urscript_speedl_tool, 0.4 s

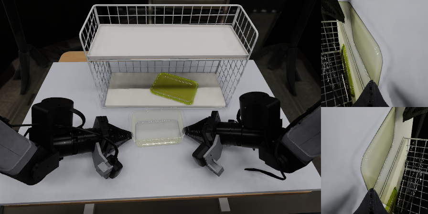R 83 440 270, -84 44 33, -40 -90 18, 0. L -77 440 254, 81 43 39, -38 90 -19, 0. Camera 464, 2 78 63, 100 -2 0

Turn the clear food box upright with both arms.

speedl(in_tool([0.002, -0.010, -0.014, 0.01, 0.05, -0.01]), a=5) # right
rq_move(254) # right
speedl(in_tool([0.000, 0.005, -0.013, 0.01, 0.04, 0.02]), a=5) # left
rq_move(255) # left
